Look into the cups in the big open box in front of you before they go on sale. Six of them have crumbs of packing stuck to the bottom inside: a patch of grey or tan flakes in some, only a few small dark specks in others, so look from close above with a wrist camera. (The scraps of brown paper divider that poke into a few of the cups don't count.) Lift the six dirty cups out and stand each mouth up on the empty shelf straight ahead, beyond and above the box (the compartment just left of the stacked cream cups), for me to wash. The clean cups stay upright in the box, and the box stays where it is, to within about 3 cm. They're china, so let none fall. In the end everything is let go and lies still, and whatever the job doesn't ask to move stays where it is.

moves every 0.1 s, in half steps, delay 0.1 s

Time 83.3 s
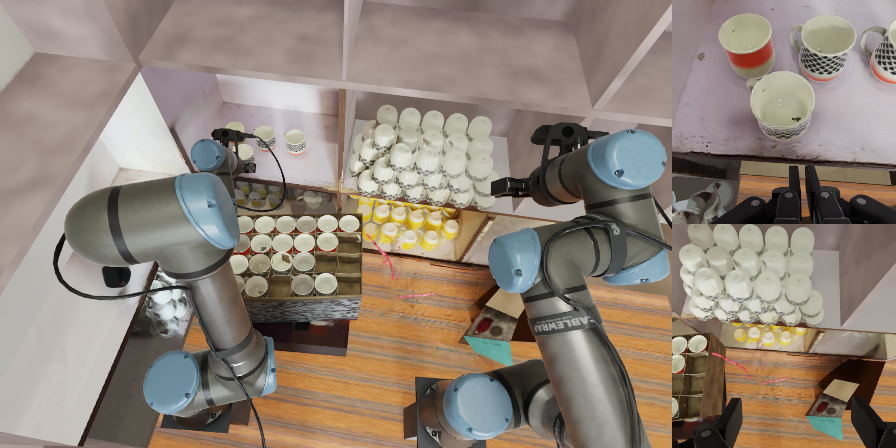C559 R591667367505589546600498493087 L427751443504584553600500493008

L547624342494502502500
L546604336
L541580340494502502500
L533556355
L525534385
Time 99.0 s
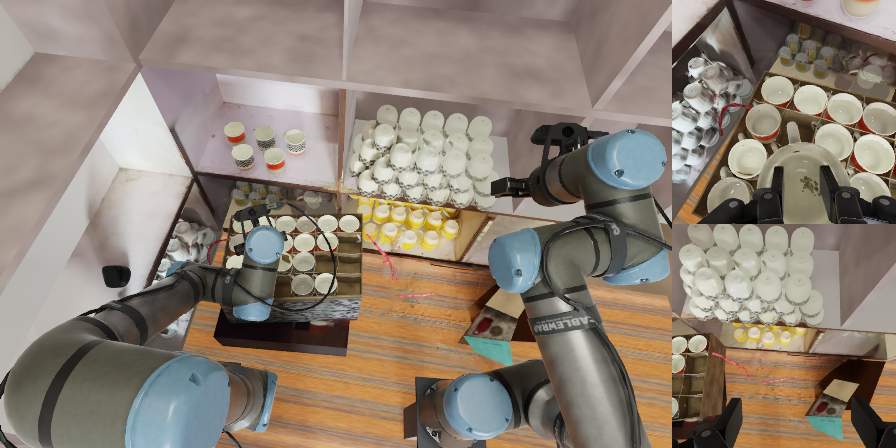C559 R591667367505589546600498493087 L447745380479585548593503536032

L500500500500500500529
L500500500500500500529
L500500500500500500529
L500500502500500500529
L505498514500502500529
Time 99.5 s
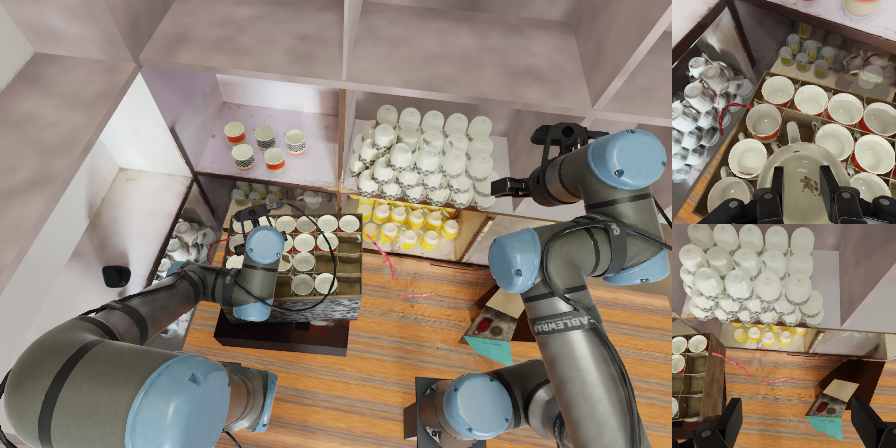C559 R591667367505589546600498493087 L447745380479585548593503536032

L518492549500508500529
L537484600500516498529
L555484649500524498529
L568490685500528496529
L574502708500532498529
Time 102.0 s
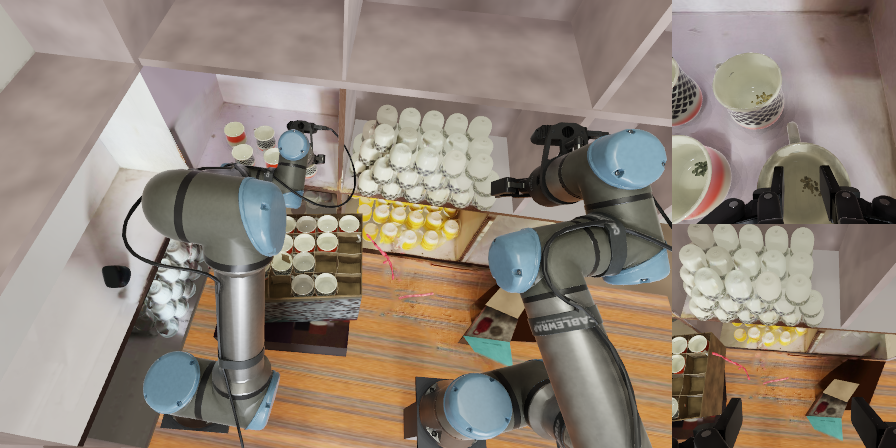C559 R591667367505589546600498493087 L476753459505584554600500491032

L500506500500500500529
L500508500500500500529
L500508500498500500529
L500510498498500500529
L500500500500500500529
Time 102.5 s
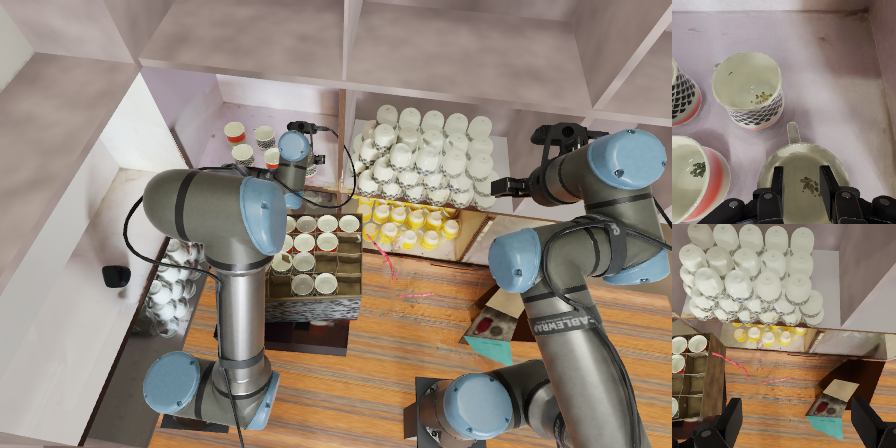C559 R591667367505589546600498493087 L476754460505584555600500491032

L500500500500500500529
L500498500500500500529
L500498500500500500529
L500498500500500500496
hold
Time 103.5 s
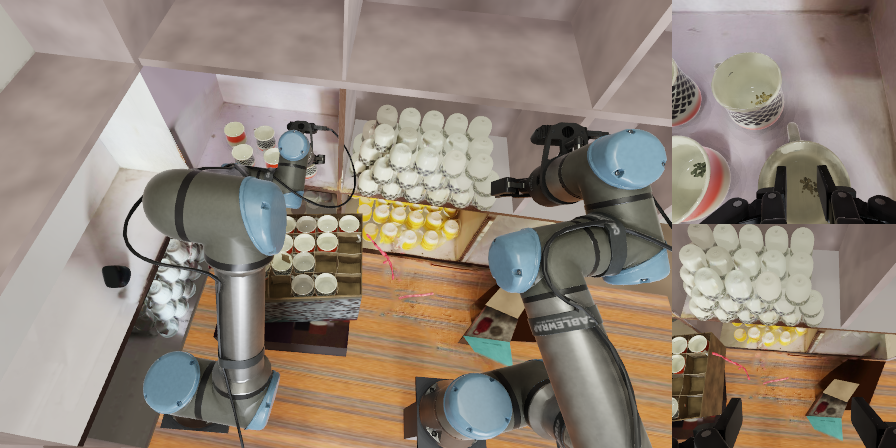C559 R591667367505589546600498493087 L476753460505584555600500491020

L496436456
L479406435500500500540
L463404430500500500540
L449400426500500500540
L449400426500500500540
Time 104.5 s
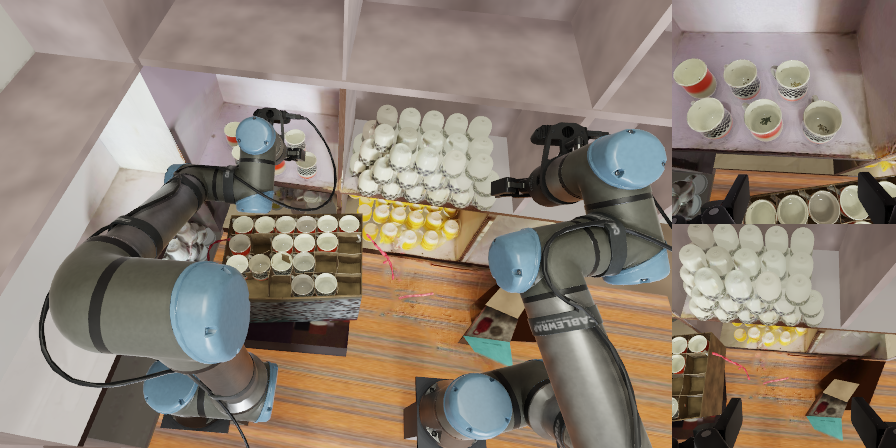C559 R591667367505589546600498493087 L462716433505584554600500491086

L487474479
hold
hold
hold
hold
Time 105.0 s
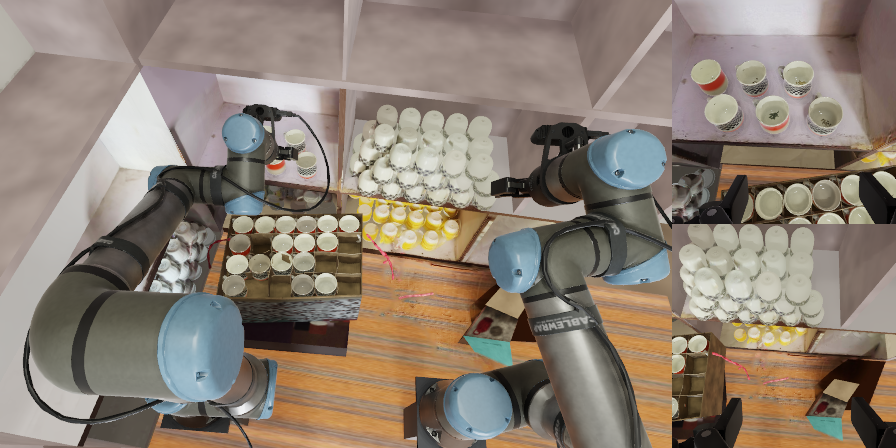C559 R591667367505589546600498493087 L458708427505584554600500491087

hold
hold
hold
hold
hold
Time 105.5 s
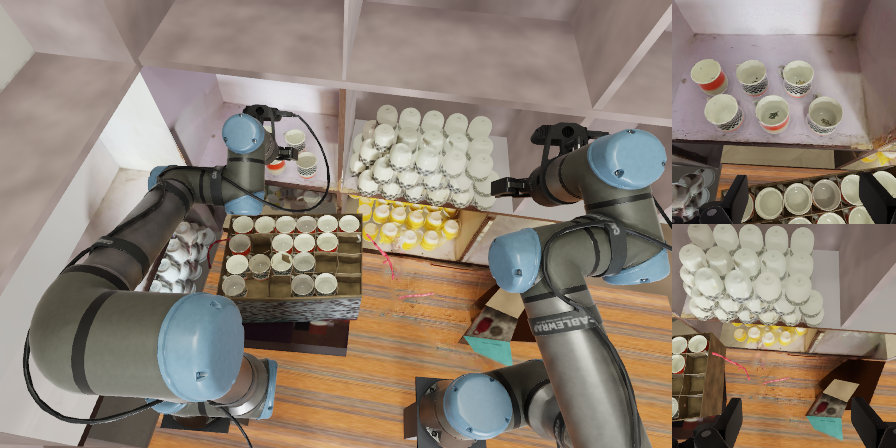C559 R591667367505589546600498493087 L458709426505584554600500491087

hold
hold
hold
hold
hold
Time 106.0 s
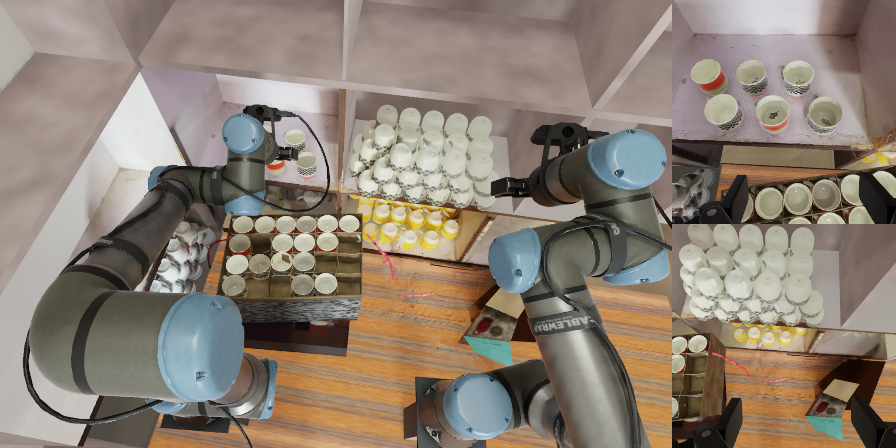C559 R591667367505589546600498493087 L458709426505584554600500491087

done
